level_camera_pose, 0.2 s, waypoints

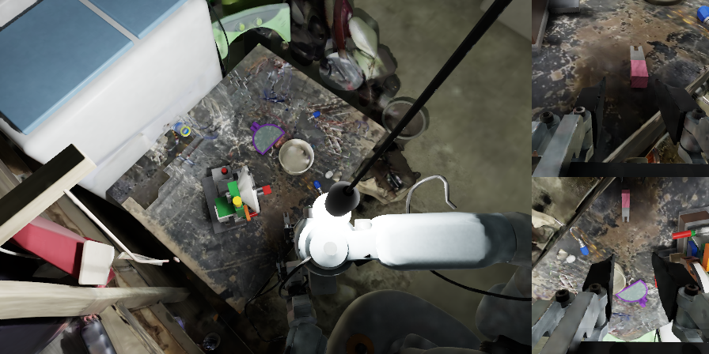R 81 792 144, -4 97 25, -99 -1 -10, 29. L 67 1046 137, -12 47 87, 99 0 14, 39. Camera 1099, 0 94 33, 100 0 0
R520698286496597525401499490029 L517761284488547587599500514039

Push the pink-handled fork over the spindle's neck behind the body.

R520698287496596526401499490029 L518763285488548587599499514040
